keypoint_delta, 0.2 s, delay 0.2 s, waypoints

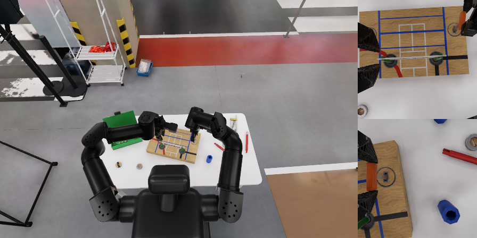R 111 1214 628, 2 100 -2, -41 -1 -91, 50. L -118 1107 577, 10 99 7, -29 9 -95, 23. Camera 1327, 0 84 55, 100 1 0

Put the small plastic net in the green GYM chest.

R500500500482500461518500539 L529539508518495474518500484
